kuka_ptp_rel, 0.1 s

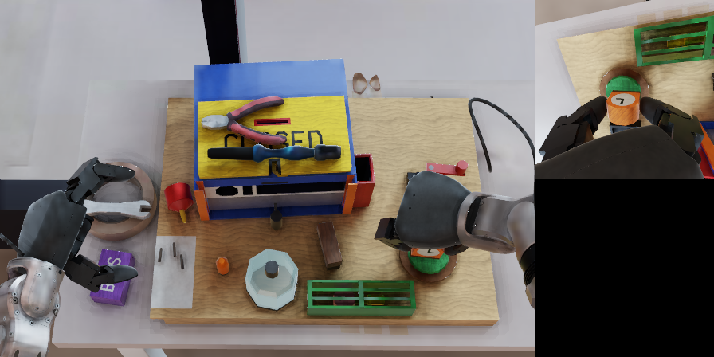R joints -65 -51 78 43 -48 -48 -22, 330 -171 70, 4 -17 -98, 11 98 -17, 37, tips -12 54 128, -13 99 125, -47 34 57. L joints -2 47 -1 -6 -2 4 -4, 313 181 148, 24 -88 -41, 92 7 38, 95, tips 36 23 118, 36 134 125, 51 33 44. Camera 3 2 892, 45 3 -89, 4 -100 -1

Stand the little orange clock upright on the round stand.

R: PTP_REL {A1 -0.44, A2 0.72, A3 0.55, A4 1.52, A5 -2.17, A6 -0.85, A7 -2.56}
R: GRIP(0.0)
